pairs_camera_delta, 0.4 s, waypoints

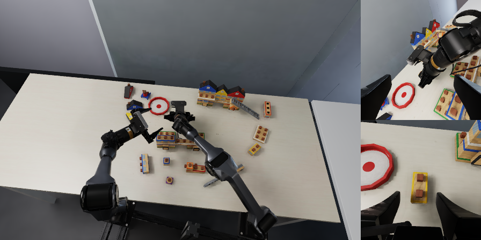R -3 -30 1181, 2 -23 97, 100 7 -1, 59. L -119 0 952, 70 -39 59, 51 86 -5, 97. Camera 1056, 3 -51 -86

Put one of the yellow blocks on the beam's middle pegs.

R: position x=+1 y=+7 z=+46 rotation rx=-0.1 ry=+0.0 rz=+0.1 grip=-1 | L: position x=+0 y=+0 z=+0 grip=+1
